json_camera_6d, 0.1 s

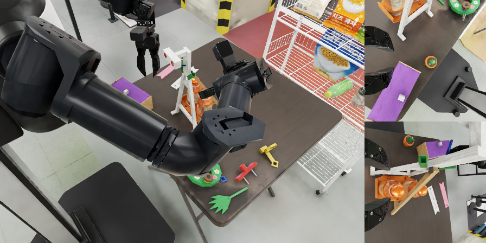R 96 -109 1019, -33 4 94, 86 -41 31, 56. L -136 -194 1165, -1 84 54, -97 -13 19, 37. Camera 820, 0 -63 -78
{"right": {"position": [0.096, -0.109, 1.019], "rotation": [-0.399, -0.911, -0.100, 0.856, -0.410, 0.315], "gripper": 0.056}, "left": {"position": [-0.136, -0.194, 1.165], "rotation": [-0.226, 0.524, -0.821, -0.974, -0.130, 0.185], "gripper": 0.037}}

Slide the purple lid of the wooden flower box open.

{"right": {"position": [0.097, -0.106, 1.018], "rotation": [-0.397, -0.913, -0.094, 0.858, -0.405, 0.316], "gripper": 0.056}, "left": {"position": [-0.184, -0.185, 1.185], "rotation": [-0.424, 0.524, -0.739, -0.903, -0.309, 0.300], "gripper": 0.036}}
